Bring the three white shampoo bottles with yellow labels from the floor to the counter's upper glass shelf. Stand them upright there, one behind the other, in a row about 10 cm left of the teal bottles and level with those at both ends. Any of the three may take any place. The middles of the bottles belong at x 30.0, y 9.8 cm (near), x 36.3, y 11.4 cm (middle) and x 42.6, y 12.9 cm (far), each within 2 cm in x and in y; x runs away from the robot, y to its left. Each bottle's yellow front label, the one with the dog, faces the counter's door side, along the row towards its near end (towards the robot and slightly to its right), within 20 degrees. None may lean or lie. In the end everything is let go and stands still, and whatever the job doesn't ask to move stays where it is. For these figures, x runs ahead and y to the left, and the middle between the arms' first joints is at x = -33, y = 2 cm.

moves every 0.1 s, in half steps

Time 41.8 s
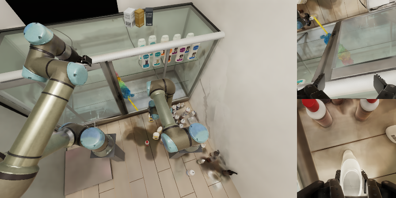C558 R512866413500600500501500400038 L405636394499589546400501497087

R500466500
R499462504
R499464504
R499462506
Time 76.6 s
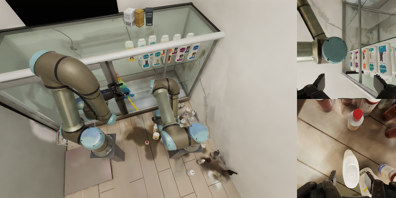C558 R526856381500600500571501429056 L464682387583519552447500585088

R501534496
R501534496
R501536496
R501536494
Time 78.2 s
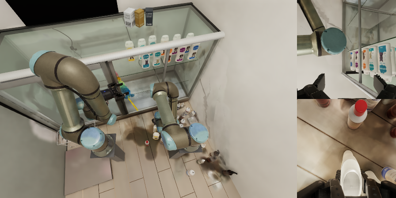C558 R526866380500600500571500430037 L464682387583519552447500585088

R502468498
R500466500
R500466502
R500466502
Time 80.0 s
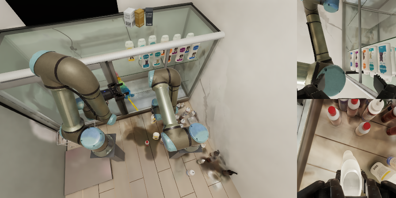C558 R517832401500600500552500414037 L464682387583519552447500585088

R451340585500540500490
R451324573500542500490
R452314558500544500490
R453306542502544500490
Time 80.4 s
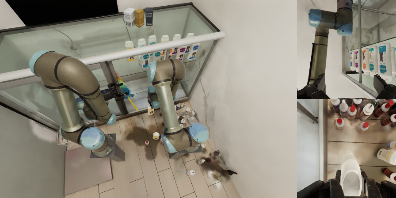C558 R508800413500600500527499404037 L464682387583519552447500585088

R457306522500544500490
R463310507500542500490
R470320492500540500490
R476334480502536500490
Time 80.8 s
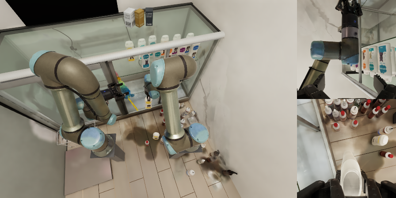C558 R502766414500600500500500400037 L464682387583519552447500585088

R482350471502534500490
R487374466500530500490
R494398467500524500490
R497426472500516500490
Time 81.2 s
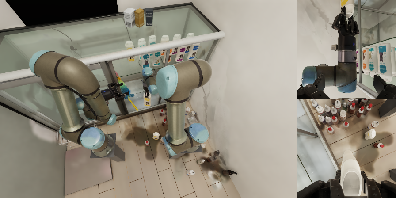C558 R500743409500600500482500402037 L464682387583519552447500585088

R497454482500510500490
R498480492
R500496498
hold
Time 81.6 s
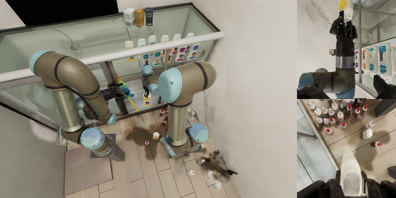C558 R499739407500600500479500402037 L464682387583519552447500585088

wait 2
R497490505500502502490
R488468512500510502490
R476434523500518500490
R465400531500528500490
R459368530500534500490
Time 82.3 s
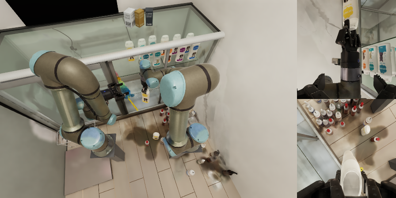C558 R495726411500600499467499406037 L464682387583519552447500585088

R457344522500540500490
R457324510500544500490
R463316497502544500490
R470316483502542500490
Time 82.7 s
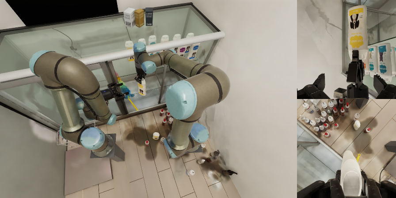C558 R488695413500600500443500418037 L464682387583519552447500585088

R479328474500538500490
R488350468500534500490
R494382469500526500490
R497426476500516500490
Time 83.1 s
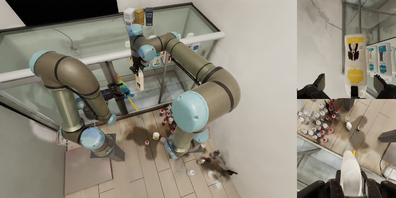C558 R485671408500600500428500430037 L464682387583519552447500585088

R500468490500506500490
R499492496
hold
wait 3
L527506534
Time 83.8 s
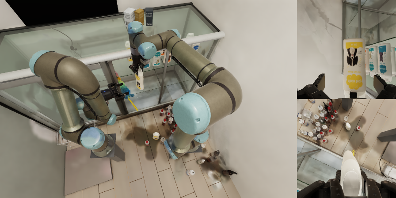C558 R485666407500600500426500432037 L464682387583519552447500585088

L595518602
L668524653
L668520633
L594510563
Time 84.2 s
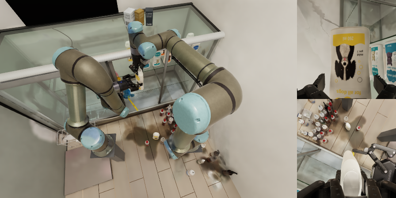C558 R485666407500600500426500432037 L487685408583519552447500585088

L525504515
hold
hold
hold
L500500500500500500460
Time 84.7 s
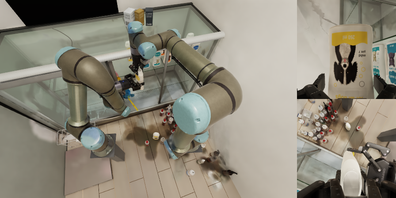C558 R485666407500600500426500432037 L490686410583519552447500585087

L500500500500500500460
L500500500500500500460
L500500500500500500460
L500500500500500500460
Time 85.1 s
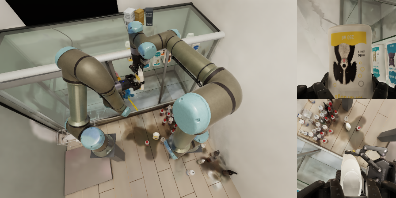C558 R485666407500600500426500432037 L490686410583519552447500585070

L500500500500500500460
L500500500500500500460
hold
R500500500500500500519
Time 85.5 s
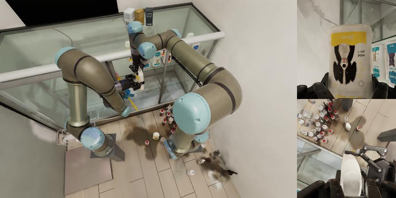C558 R485666407500600500426500432037 L490686410583519552447500585070

R500498500500500500519
R500486500500500500519
R500476500500500500512
R500468500
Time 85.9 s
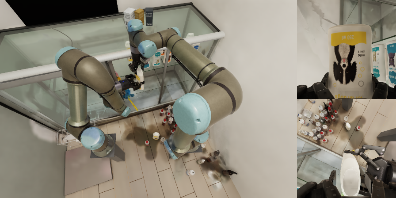C558 R485663407500600500426500432055 L490686410583519552447500585070

R502470500
R502468500
R502470500
R502468500
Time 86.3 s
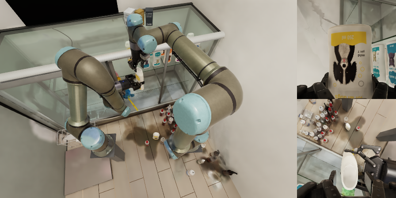C558 R485657407500600500426500432055 L490686410583519552447500585070

R502474500
R502484500
R502496500
hold
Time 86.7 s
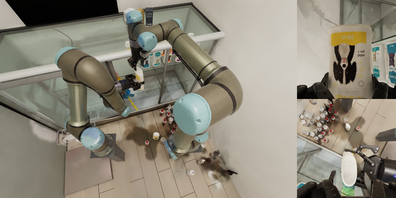C558 R485654407500600500426500432055 L490686410583519552447500585070

hold
L499500506500496500490
L497502525500488500490
L492506553498478502490
L486510576498468502490
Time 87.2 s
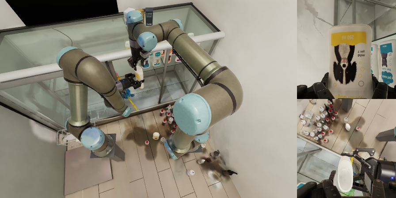C558 R485655407500600500426500432055 L489686416577520560439500579070

L479512592498460502490
L470508597498454500490
L462506597498450500490
L456504588500448500490
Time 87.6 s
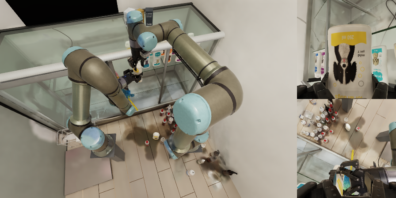C558 R485655407500600500426500432055 L483687434556521580418500558070

L454502576502450500490
L455498564502454500490
L460496548502460500490
L470496534502470500490
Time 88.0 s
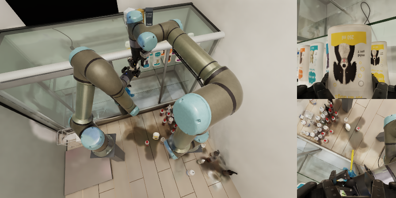C558 R485655407500600500426500432055 L474687445532520593405500532070

L479500520502482500490
L492500510500492500490
hold
hold
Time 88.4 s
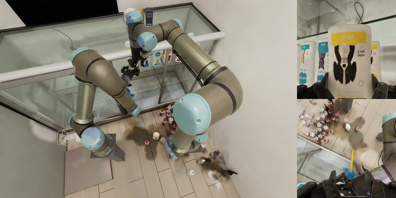C558 R485655407500600500426500432055 L472687447526519595404500527070

hold
hold
L498500519500496500490
L489504567500482500490
L471506624500468500490
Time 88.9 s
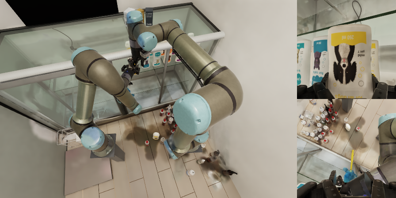C558 R485655407500600500426500432055 L472687451523519595403500524070

L457506655500458500490
L447502647500460500490
L459502602500470500490
L477504547498486500490
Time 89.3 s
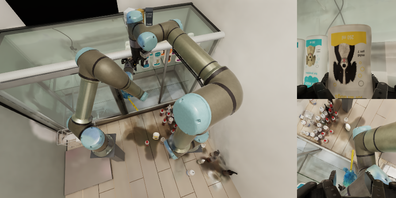C558 R485655407500600500426500432055 L464687477499519598400500499070

L494504511
L498504500
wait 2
L505506507
L513512514
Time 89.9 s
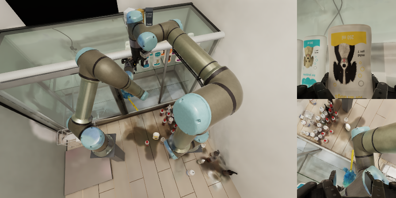C558 R485655407500600500426500432055 L464687478498519598400500498070

L516516517
L510516510
L505514503
L502510500
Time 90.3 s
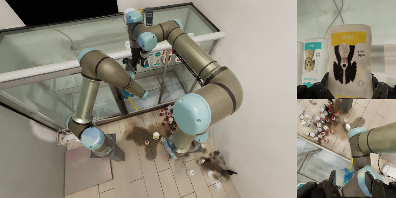C558 R485655407500600500426500432055 L466690480498520598400500498070

L502506500
L502504500500500500514
L502504500500500500513
L500502500500500500513
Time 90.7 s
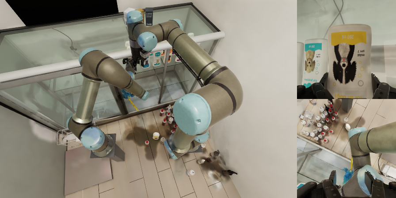C558 R485655407500600500426500432055 L466690480498519598400500498078

L500502500500500500510
L500496490500500500505
L500488480500500500505
L501482471500500500505
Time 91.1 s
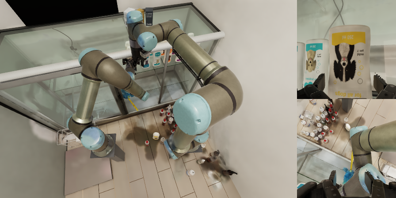C558 R485655407500600500426500432055 L466689478498520598400500498087

L501480471
L501480471
L501480471
L501480471
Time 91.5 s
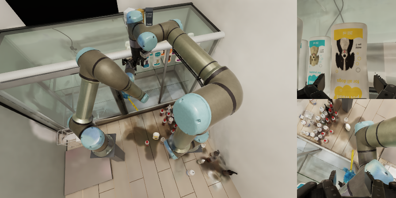C558 R485655407500600500426500432055 L466686473498519598400500498088

L500484478
L500490488
L499496496
hold
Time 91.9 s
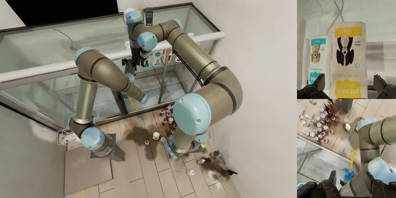C558 R485655407500600500426500432055 L466685471498519598400500498088

hold
L505502485500506500500
L518506448500520500500
L535510396500540500500
L543506351500556500500
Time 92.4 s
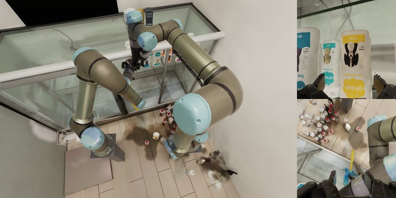C558 R485655407500600500426500432055 L470686458514520597401500514088

L541500331500560500500
L530492341502554500500
L517490387502536500500
L506494446502516500500
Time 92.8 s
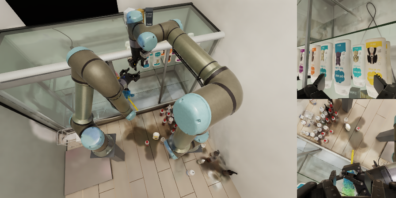C558 R485655407500600500426500432055 L475685434541519589409500542088

L501498485
hold
hold
hold
L500502498498502502500
